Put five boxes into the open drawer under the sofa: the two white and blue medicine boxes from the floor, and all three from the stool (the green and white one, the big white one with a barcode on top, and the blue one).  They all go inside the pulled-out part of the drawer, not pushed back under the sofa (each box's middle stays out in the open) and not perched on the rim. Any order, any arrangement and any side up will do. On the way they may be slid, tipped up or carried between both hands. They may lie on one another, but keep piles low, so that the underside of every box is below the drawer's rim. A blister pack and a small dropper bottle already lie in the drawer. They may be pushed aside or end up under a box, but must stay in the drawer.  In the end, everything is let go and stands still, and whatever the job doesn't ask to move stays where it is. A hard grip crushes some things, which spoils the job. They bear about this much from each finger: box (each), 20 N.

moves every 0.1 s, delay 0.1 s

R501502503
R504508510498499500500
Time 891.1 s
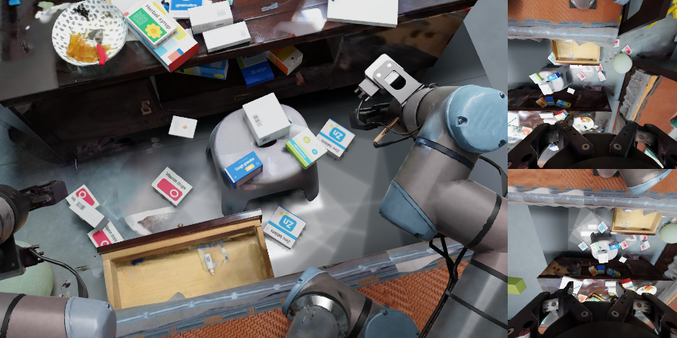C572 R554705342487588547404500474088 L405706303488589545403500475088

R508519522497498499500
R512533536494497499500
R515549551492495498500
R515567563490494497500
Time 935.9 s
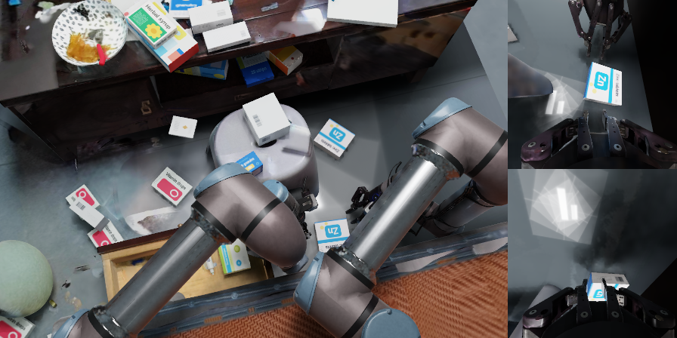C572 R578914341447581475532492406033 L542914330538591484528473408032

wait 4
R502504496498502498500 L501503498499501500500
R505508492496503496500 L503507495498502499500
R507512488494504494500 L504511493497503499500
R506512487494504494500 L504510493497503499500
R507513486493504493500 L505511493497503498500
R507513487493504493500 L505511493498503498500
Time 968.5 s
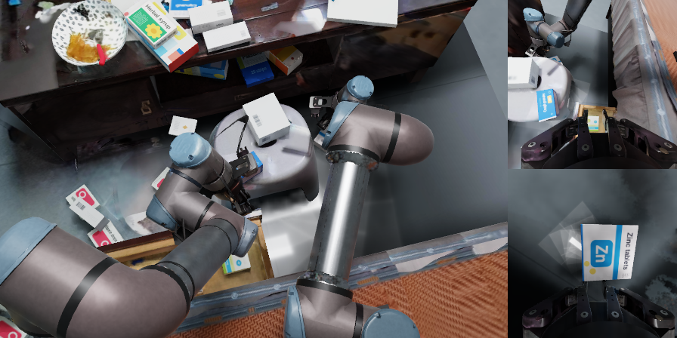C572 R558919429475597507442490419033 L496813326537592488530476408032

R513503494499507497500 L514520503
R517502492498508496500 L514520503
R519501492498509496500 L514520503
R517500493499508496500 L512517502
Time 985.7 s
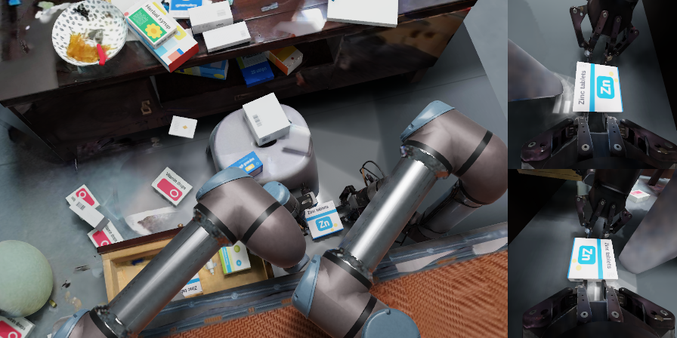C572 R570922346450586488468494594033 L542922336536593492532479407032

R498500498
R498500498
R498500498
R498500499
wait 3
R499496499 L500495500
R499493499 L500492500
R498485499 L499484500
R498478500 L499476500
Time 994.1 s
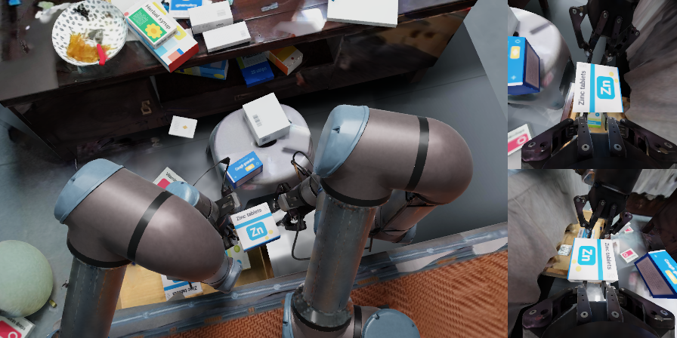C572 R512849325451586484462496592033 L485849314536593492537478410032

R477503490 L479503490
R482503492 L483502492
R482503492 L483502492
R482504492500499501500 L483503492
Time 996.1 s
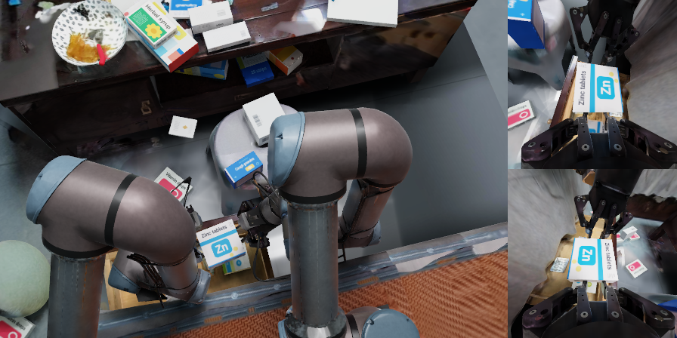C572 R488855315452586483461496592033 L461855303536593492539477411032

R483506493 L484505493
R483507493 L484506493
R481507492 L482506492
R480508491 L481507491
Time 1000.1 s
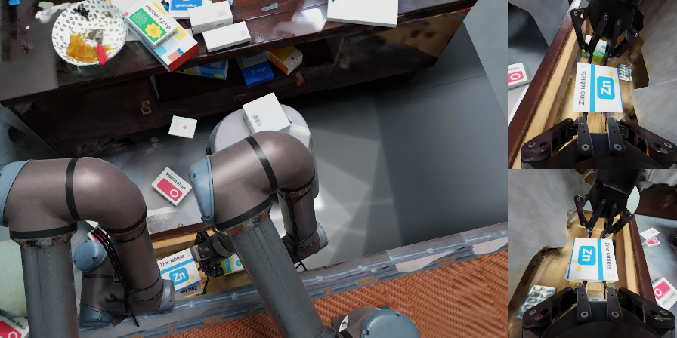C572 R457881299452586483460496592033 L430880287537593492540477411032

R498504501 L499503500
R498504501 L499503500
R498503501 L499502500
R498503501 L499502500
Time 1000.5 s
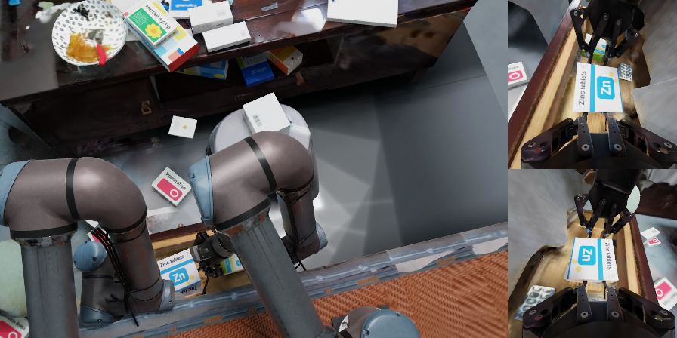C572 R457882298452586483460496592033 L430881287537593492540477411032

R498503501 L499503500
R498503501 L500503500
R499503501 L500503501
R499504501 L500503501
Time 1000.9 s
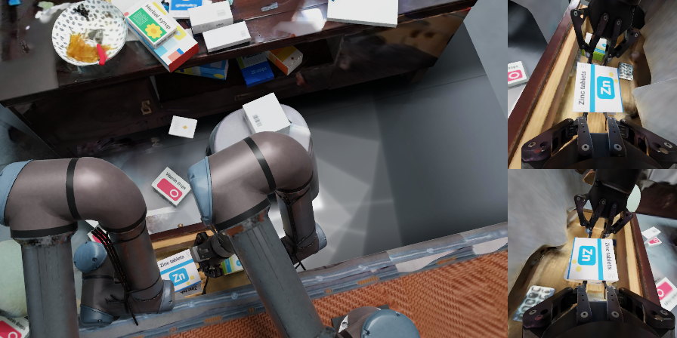C572 R457882298452586483460496592033 L430882286537593492540477411032

R499503501 L500502501
R499502501
R499501502
R499500502
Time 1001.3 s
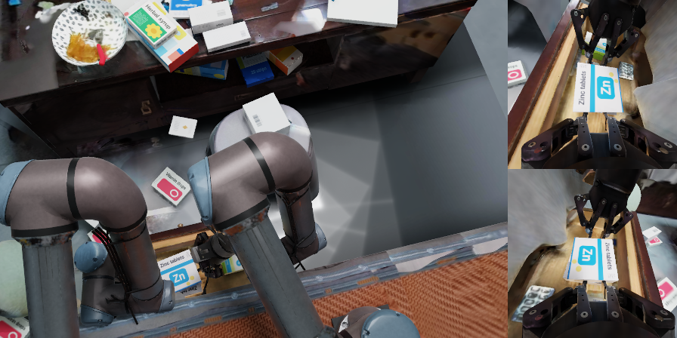C572 R457883298452586483460496592033 L430883286537593492540477411032

R499500502
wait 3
R501500502 L498500500
R503500503 L496500499
R504500504 L494500498
R506500504 L494499497
R506498504 L494497497
R505496504 L495495497
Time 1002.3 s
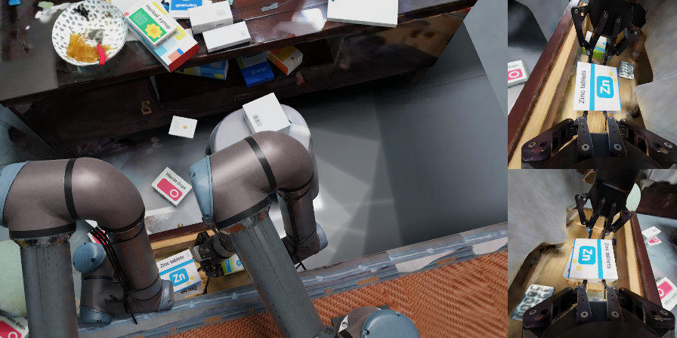C572 R457883299452586483460496592033 L429883286537593493540477411032

R505481503 L495480498
R503465504 L496465497
R504447505 L495447497
R505434505 L493434496
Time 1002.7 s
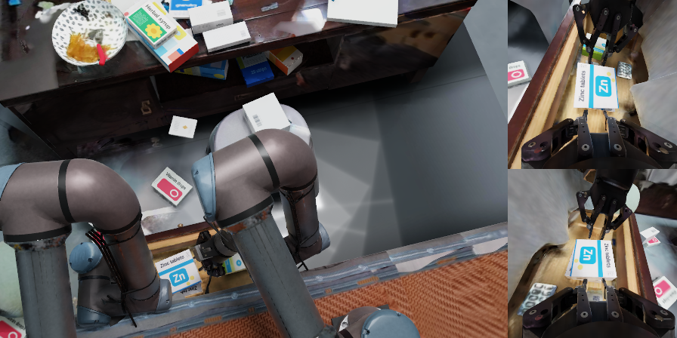C572 R458880299452586482460496592033 L428879286537593493539477411032

R508429521 L497429513
R510428536 L502428529
R511429550 L506429544
R512430559 L510430554
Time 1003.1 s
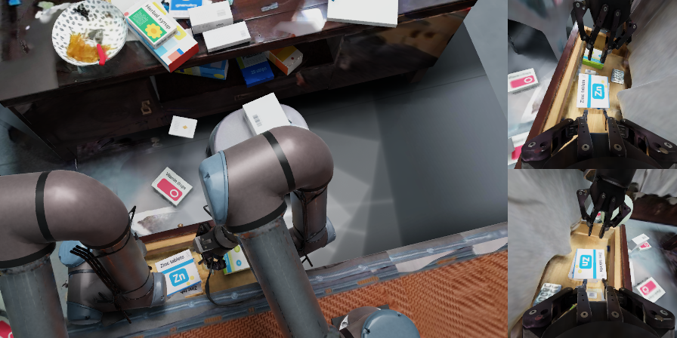C572 R460864303452586482460496592033 L427863289537593493540477411032

R510447547 L509447545
R510447550 L509447548
R510446553 L510446550
R511441559 L511441556
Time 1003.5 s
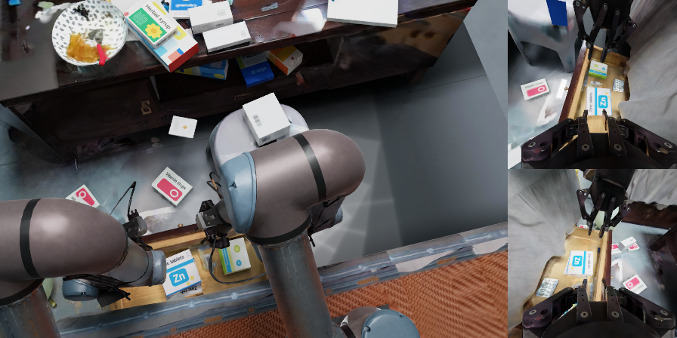C572 R463849315452586482460496592033 L430849300537593493540477411032

R512436564 L512436561
R510449551 L509449547
R507463536 L507464532
R504478521 L504478518
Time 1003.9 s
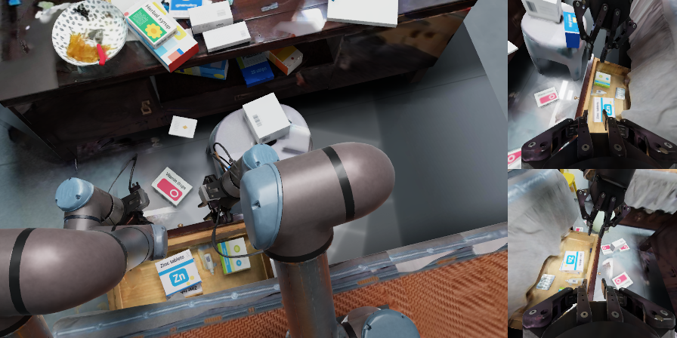C572 R466836328452586482460496592033 L432836314537593493540477411032

R502488512 L502488509
R501494507 L501494504
R501496505 L500497502
R501498503
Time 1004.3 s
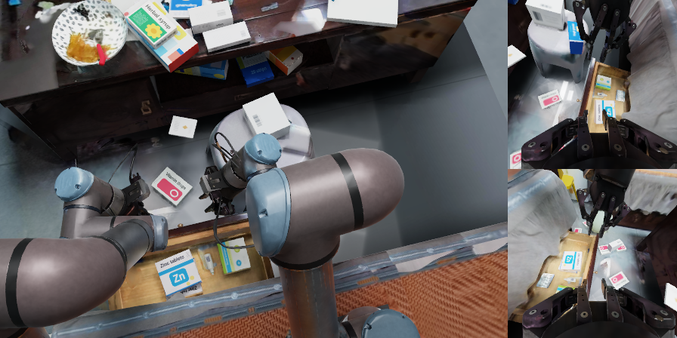C572 R466832331452586482460496592033 L433832317537593493540477411032

R500499502
hold
hold
hold
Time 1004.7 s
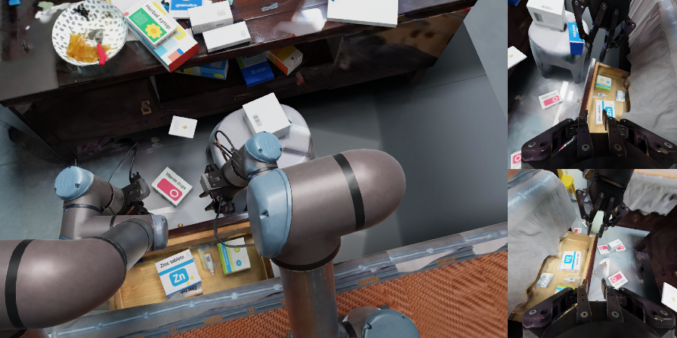C572 R467832332452586483460496592033 L433831317537593493540477411032

hold
R505502511500500499500
R519506543502500496500
R544511587504500492500
R575514631506500487500
R568512614505500488500
R594510633506500485500
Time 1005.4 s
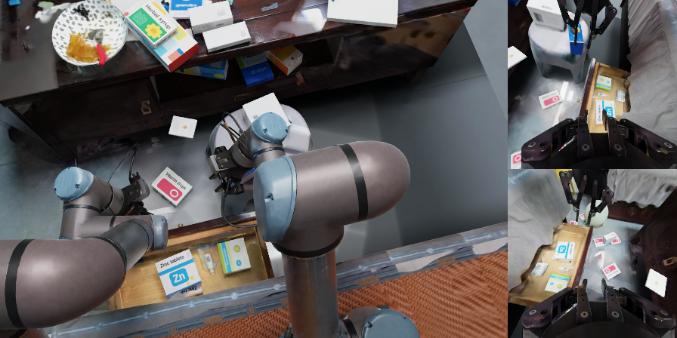C572 R475834350457589486460495591033 L433832317537593493540477411032

R574506597504500489500
R599504611503500486500
R578502581502500490500
R598499590501499488500
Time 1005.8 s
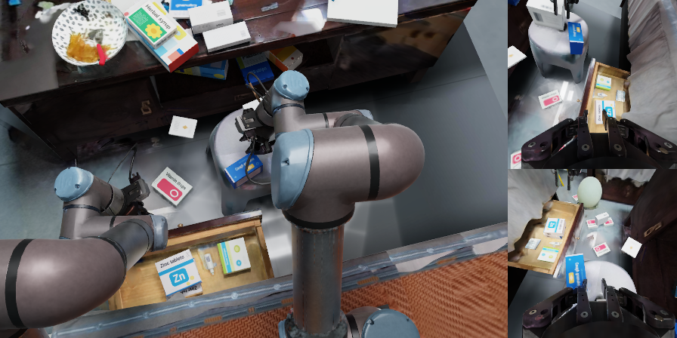C572 R496836377467594490459496591033 L433832317537593493540477411032

R605497585501499488500
R585497566500499490500
R572497551500499492500
R547498531499499495500
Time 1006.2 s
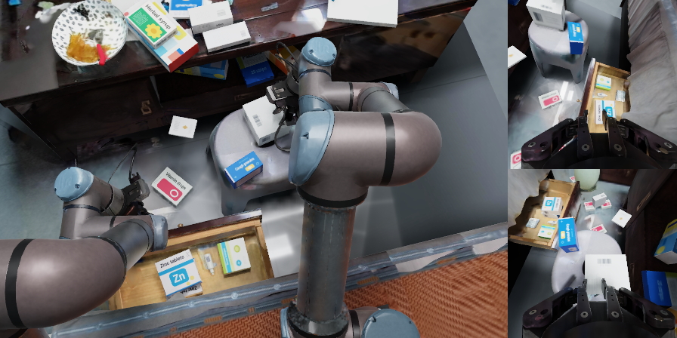C572 R519835397476597490458499591033 L433832317537593493540477411032

R528499518
R516500509
R508500504
R504501501
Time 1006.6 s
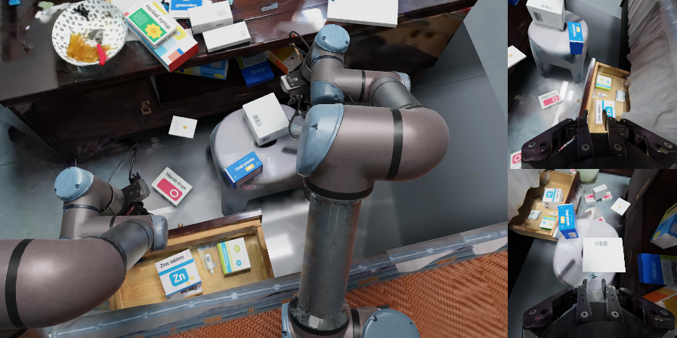C572 R528834403479597490458500591033 L433832317537593493540477411032

R502501500
hold
hold
hold
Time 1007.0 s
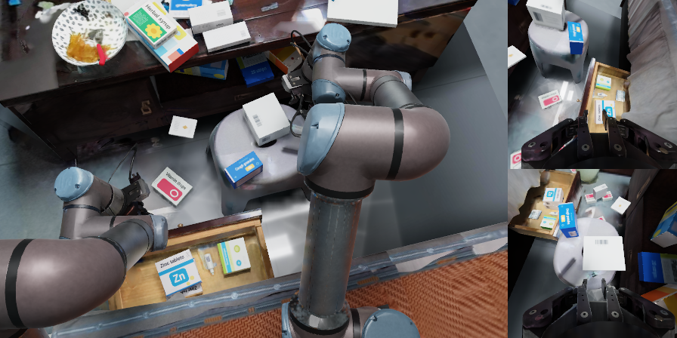C572 R528835403479597489458501591033 L433832317537593493540477411032

hold
L503500507
L512500527
L526501555501499498500
L544503585501498497500
L564505613501497495500
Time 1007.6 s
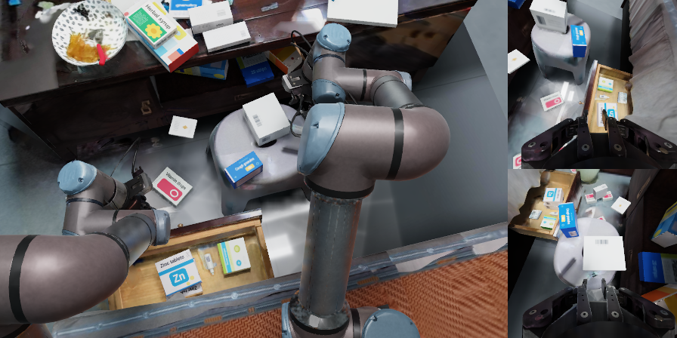C572 R528835403479597489458501591033 L436831323538592493540477411032

L556505594501498496500
L572506605500498495500
L587507610500498494500
L573506587500498495500
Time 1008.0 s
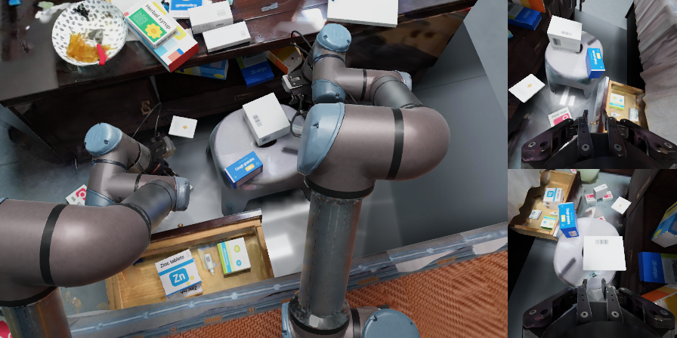C572 R528835403479597489458501591033 L450832348541591495541477412032

L587506591499498494500
L595507588499498494500
L577506568499499495500
L581506564499499495500
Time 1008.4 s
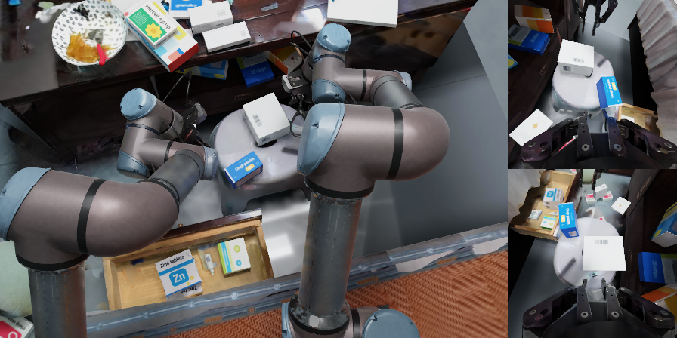C572 R528835403479597489458501591033 L471834370545589496541475412032

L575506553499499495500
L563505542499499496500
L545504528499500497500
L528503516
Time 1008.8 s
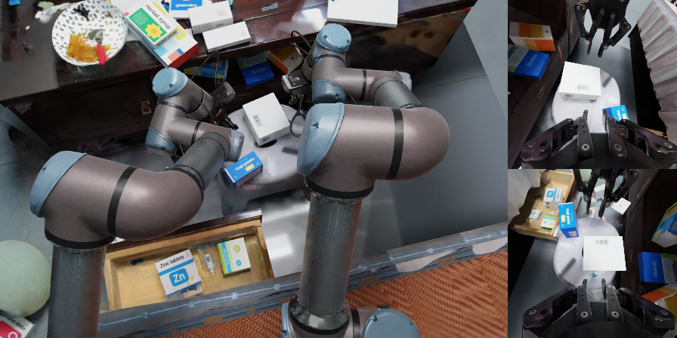C572 R528835403479597489458501591033 L489835384549587496541473413032

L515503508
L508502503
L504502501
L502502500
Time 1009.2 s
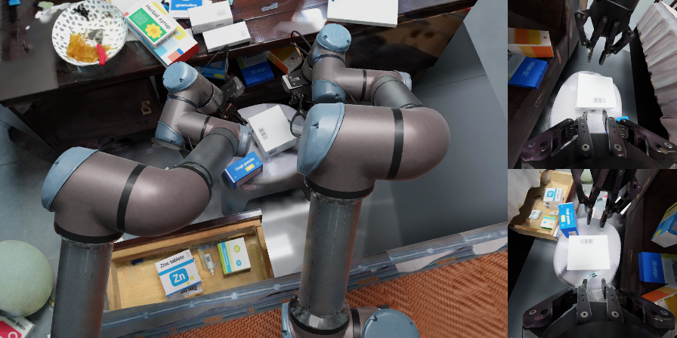C572 R528835403479597489458501591033 L494835387550587495540472413032

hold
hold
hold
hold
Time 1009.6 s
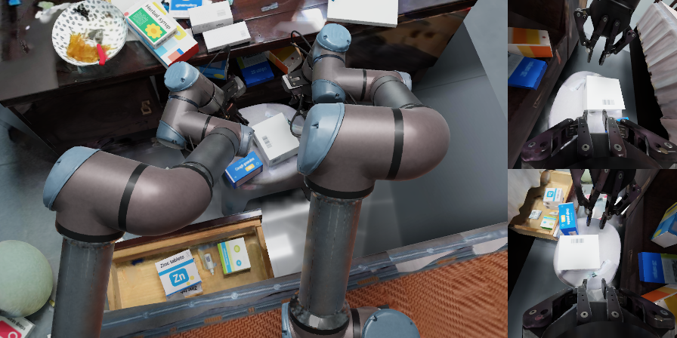C572 R528835403479597489458501591033 L495835387550586495540471413032

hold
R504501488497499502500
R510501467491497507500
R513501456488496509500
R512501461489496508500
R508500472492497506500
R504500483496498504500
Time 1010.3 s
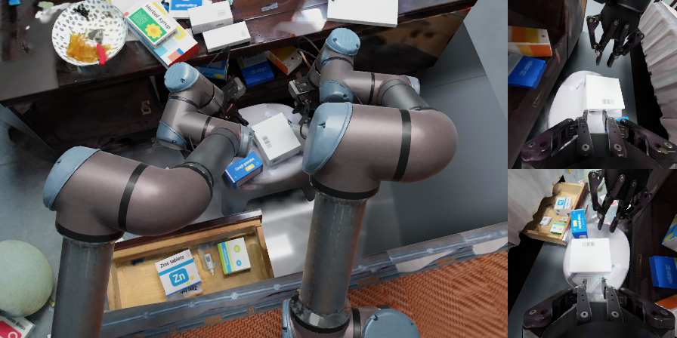C572 R531835395474595481455505589033 L495836386550587494540471413032

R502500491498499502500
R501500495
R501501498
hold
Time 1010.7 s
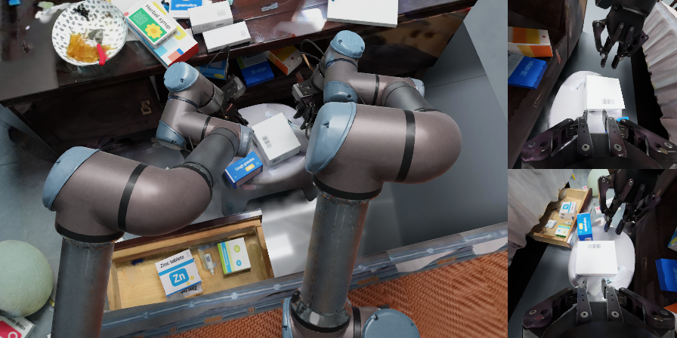C572 R531835392472594479454506588033 L495836387550587495540472413032

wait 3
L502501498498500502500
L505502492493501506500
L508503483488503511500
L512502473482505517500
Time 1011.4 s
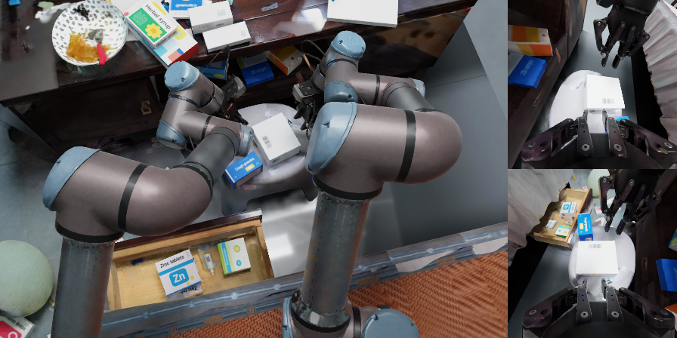C572 R531835392472594478454506588033 L495836386548587493541471413032

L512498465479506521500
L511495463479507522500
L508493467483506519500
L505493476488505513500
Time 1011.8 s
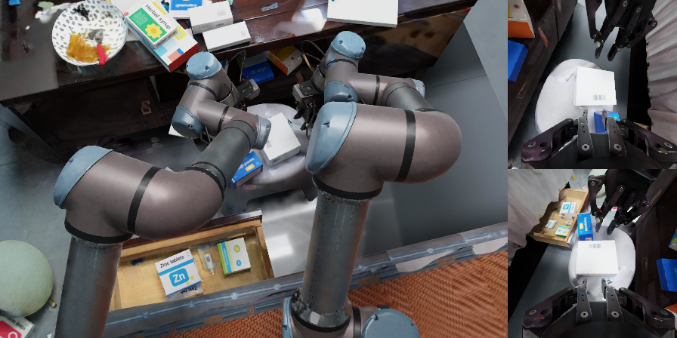C572 R531835392472594478454506588033 L497836379533591477542464417032

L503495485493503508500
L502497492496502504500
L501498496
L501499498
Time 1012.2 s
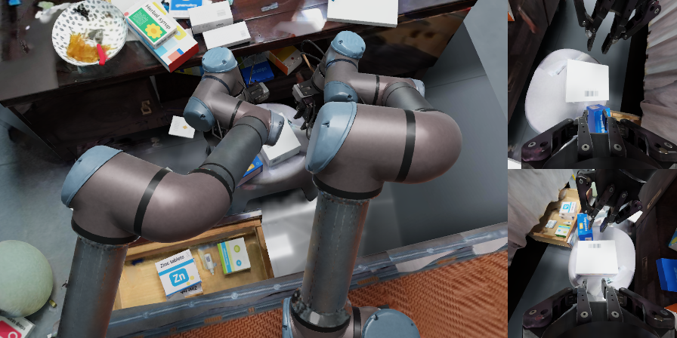C572 R531835392472594479454506588033 L498835375525592470543462418032

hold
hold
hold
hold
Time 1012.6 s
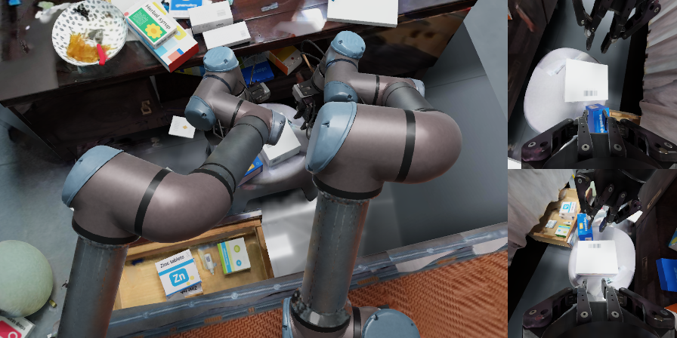C572 R531835392472594479454506588033 L498834374524592469543461418032

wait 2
R498505502 L500505503
R496510504499500501500 L499511506
R494515505 L499515509
R492517507 L498519510501500501500
R492518507 L497519510
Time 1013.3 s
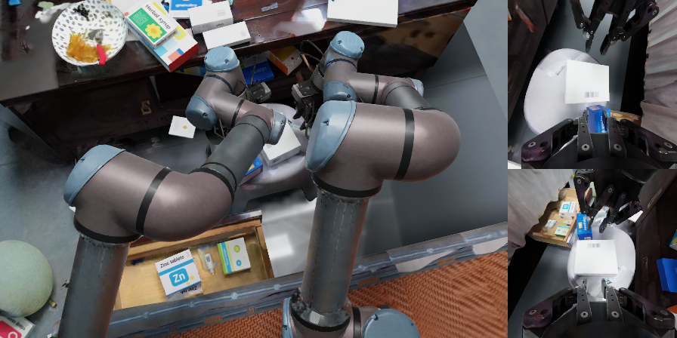C572 R531837392472593478454507588033 L498836375524592469542461418032

R492517507499501501500 L497519510
R493516506 L497518509
R494515506 L497516508
R494514505499500501500 L497515507
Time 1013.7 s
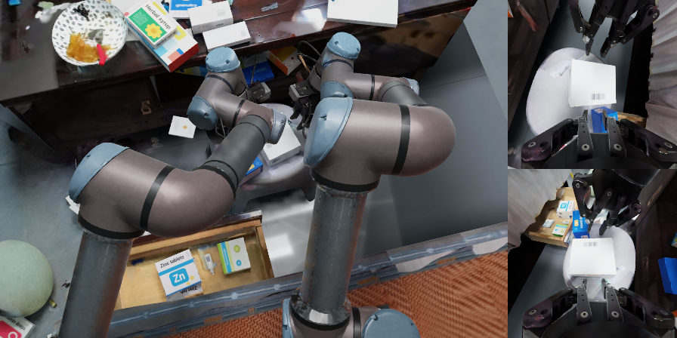C572 R529841394471593477454507588033 L498840378523592470542462418032

R495512505 L497514507
R495511505 L497513506
R496510504499500501500 L497512506
R496509504 L497511505
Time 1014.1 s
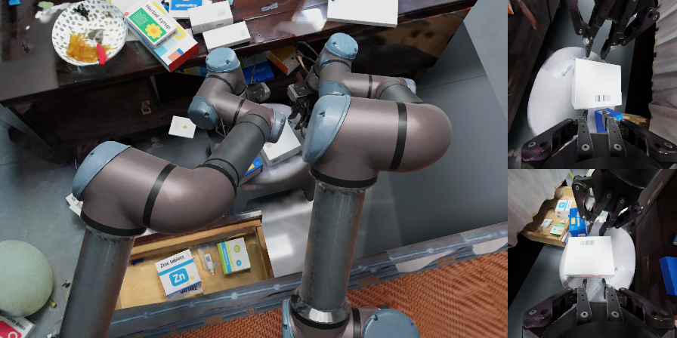C572 R528844395470593477454507588033 L498843379523592470542463418032

R496509503 L497510505
R496508502 L497509504
R496507501 L498508503
R497506500 L499507502
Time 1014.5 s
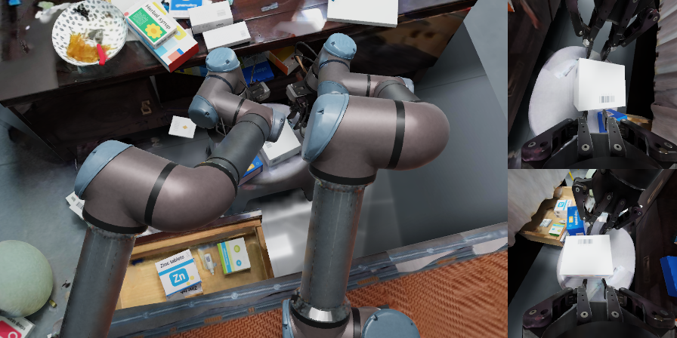C572 R527846396470592476454508588033 L498845381523593470542463418032

R497506500 L500507502
R497505500 L501507501
R497505499 L501506501
R498504500 L501505501
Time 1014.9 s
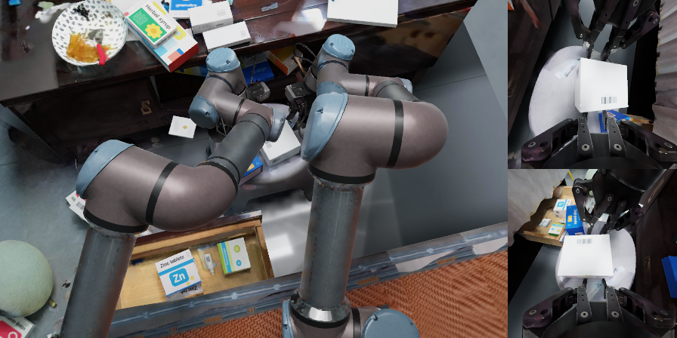C572 R526847396470592476454508588033 L498846381523593470542463418032

R497503499 L501504501
R497503499 L502504501
R497502498 L502504501
R496502498 L503504501
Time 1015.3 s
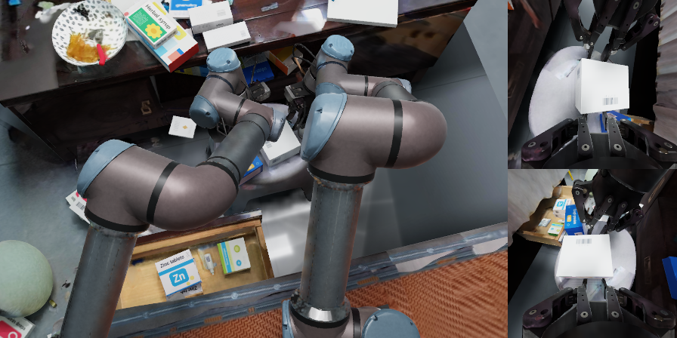C572 R526847396470592476454508588033 L498846381523593470542463418032

R497502498 L502503501
R497502497 L503503500
R497502497 L503502500
R496502497 L503502500
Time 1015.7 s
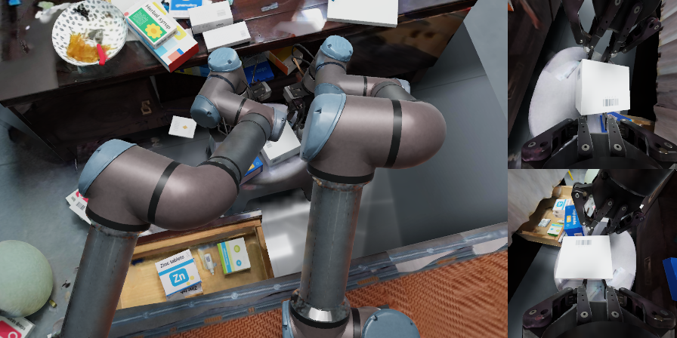C572 R525848396470592476454507588033 L499847382523593470542463417032

R496501497 L503502501
R496501497 L503502501
R497501498 L502502500
R497500498 L502502500
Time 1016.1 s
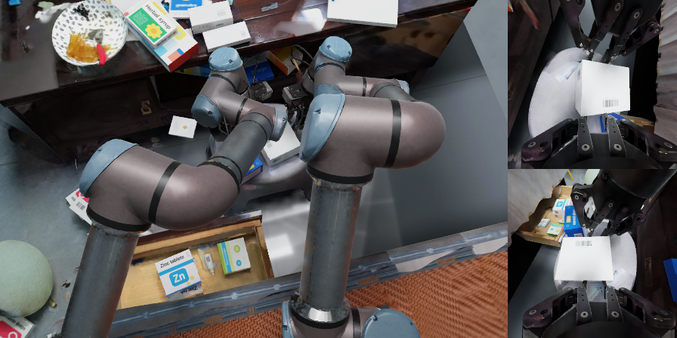C572 R525848395470592476454508588033 L499847382523593470542463418032

R498500499 L501502500
R498500499 L501502500
R498500499 L501502500
R498500499 L501502499
R498500499 L501502499
R498500499
R498496498 L501497499
R499492498 L501493499
R501483495 L503485495
R503476492 L505477492
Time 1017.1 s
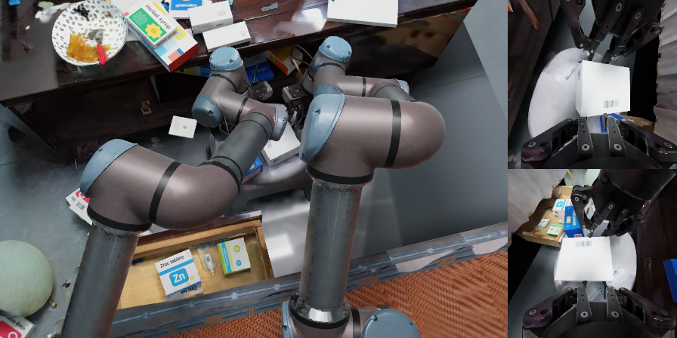C572 R525847395470592477454508588033 L499847382523593470543463418032

R506468486 L509468488
R509462482 L512462483
R510456474 L512456475
R511452467 L513451469
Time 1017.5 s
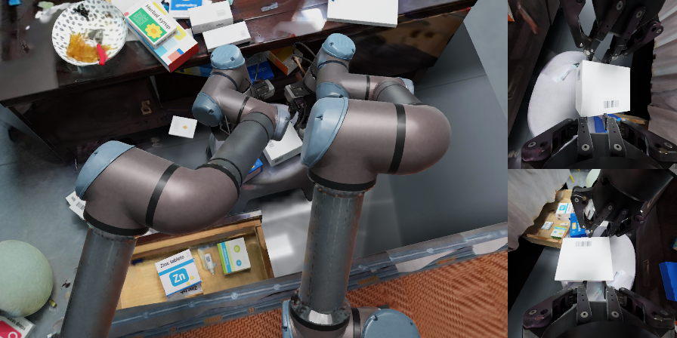C572 R526840393470592477454507588033 L501840380523593470543463418032

R507459467 L509459468
R504468469500501501500 L506467470
R500477472 L502476473
R498483474 L500482476
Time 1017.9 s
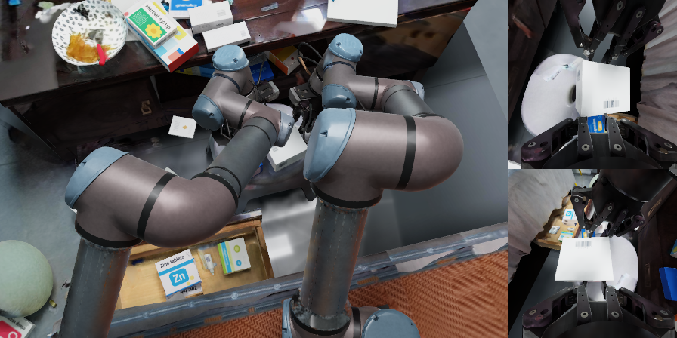C572 R528830385470592477454507589033 L503830372523593470543462418032

R497486476 L499486477
R497488478 L499488480
R496491478 L498491480501501500500
R495493478 L497493480
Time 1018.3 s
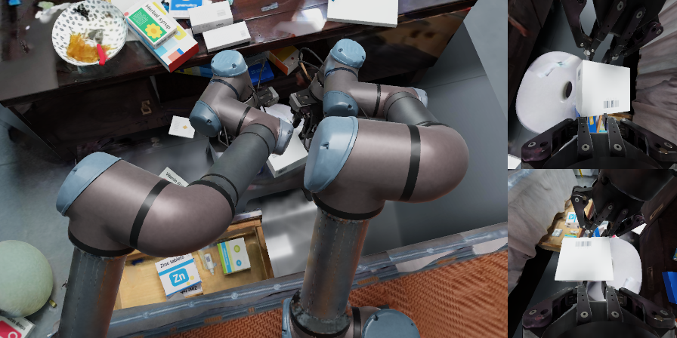C572 R528827380469592477455507589033 L502826367523593470543462418032

R493495477500501500500 L496495479
R492496476 L494496478
R492497476500502500500 L494497478500501500500
R492497475 L494497478
